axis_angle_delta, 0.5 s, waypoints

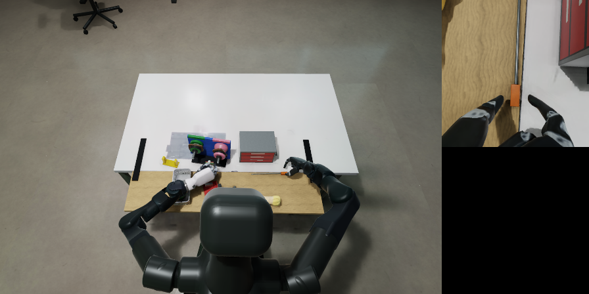R 547 -280 35, -10 38 -92, 99 9 -8, 32, tips 8 89 174, 9 141 188, -5 90 119, -23 94 124, -42 95 121. L 533 113 97, 98 -6 -21, -4 -100 7, 38, tips -14 106 165, -14 169 173, 1 110 113, 22 112 112, 38 116 113. Camera -89 12 1257, 53 4 -85, 4 -100 -1

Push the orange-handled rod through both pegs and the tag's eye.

right position: -0.1 -0.2 -0.2; rotation: -0.11 -0.19 -0.97 0.2; gripper: 3.0; thumb: 0.0 -0.1 0.0; index: 0.0 0.2 0.0; little: 0.0 0.0 0.0
left position: 1.7 0.2 -0.5; rotation: 0.43 -0.79 -0.44 7.1; gripper: 0.0; thumb: 0.0 0.0 0.0; index: 0.0 0.1 0.0; little: 0.0 0.0 0.0
